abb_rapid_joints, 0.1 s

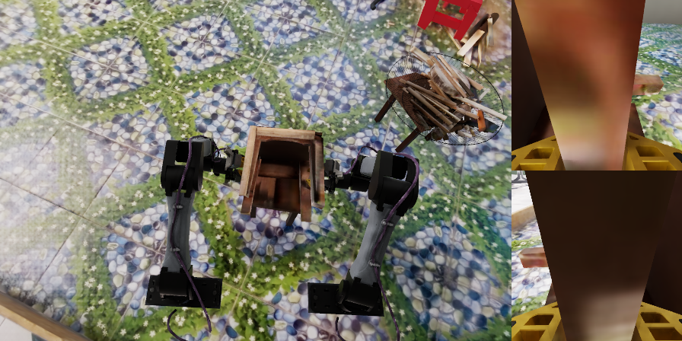R joints -12 146 81 -45 -82 -113, 388 -145 404, 16 98 -12, 99 -16 4, 30. L joints -1 156 99 -57 83 115, 403 58 394, -7 -99 -11, -100 7 -1, 28. Camera -9 40 1336, 40 0 -92, 4 -100 2
T_ROB_R: MoveAbsJ [-12.1,146.2,80.5,-44.7,-82.5,-113.0], vmax, fine, tool0;
T_ROB_R: g_MoveTo 29.9;
T_ROB_L: MoveAbsJ [-0.9,155.9,98.7,-57.1,83.1,114.9], vmax, fine, tool0;
T_ROB_L: g_MoveTo 28.1;

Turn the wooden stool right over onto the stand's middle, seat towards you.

T_ROB_R: MoveAbsJ [-12.3,146.6,80.6,-44.6,-84.7,-112.9], vmax, fine, tool0;
T_ROB_R: g_MoveTo 24.5;
T_ROB_L: MoveAbsJ [-0.8,156.0,98.5,-55.7,84.9,114.5], vmax, fine, tool0;
T_ROB_L: g_MoveTo 23.1;
